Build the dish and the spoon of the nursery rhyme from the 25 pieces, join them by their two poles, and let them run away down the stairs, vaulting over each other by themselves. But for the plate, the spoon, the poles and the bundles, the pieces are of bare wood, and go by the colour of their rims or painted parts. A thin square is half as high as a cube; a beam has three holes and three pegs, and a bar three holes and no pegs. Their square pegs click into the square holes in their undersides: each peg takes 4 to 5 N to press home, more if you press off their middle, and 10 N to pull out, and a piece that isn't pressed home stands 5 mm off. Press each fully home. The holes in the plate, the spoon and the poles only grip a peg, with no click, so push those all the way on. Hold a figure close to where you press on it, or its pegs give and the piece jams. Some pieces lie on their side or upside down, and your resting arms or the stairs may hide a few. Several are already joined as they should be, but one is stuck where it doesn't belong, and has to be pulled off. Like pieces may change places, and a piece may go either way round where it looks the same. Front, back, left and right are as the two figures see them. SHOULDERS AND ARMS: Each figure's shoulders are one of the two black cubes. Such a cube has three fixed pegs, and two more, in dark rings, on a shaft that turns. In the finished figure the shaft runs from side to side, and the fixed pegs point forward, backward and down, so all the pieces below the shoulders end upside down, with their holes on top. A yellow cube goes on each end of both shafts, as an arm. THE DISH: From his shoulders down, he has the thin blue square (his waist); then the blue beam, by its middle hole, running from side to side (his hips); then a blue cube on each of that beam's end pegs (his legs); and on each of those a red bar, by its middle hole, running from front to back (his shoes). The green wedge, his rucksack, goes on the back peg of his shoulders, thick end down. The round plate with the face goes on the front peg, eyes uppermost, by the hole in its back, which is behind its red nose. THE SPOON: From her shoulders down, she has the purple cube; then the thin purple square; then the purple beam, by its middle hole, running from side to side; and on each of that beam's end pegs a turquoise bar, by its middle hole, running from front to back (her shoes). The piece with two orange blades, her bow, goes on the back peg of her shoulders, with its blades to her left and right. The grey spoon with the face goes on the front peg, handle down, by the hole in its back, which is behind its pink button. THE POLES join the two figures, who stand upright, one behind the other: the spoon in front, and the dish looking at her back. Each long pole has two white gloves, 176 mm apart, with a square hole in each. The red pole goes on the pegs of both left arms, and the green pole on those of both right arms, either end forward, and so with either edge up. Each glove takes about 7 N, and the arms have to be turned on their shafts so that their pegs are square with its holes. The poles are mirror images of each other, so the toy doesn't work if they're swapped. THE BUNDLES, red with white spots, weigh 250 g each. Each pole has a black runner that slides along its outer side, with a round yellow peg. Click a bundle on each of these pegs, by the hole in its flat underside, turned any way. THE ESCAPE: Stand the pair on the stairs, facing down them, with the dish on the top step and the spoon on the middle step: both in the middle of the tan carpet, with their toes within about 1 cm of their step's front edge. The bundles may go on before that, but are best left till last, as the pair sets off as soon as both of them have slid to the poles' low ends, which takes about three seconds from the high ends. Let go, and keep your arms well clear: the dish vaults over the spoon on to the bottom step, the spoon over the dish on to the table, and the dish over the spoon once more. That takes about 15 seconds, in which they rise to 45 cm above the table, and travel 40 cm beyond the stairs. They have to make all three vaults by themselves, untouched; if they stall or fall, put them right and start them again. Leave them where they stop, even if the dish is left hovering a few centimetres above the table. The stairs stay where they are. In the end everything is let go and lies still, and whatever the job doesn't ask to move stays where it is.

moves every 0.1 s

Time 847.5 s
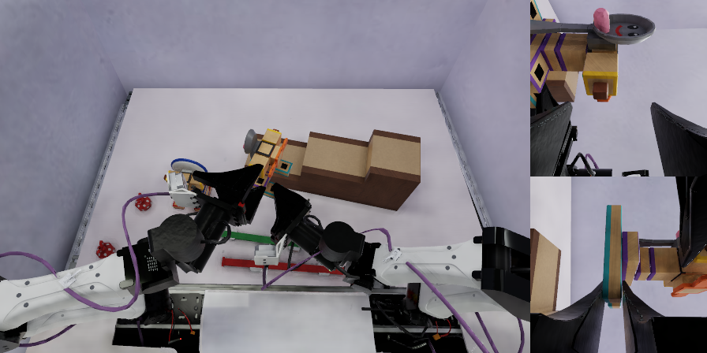C559 R500653334424499565501400500015 L493629329541498591498400499080

R500503500 L492505504500495505500
R500503500 L495506506500496505500
R500503500 L497505506500497504500
R500503500 L497504506500497504500
R500503501 L500503509500498503500
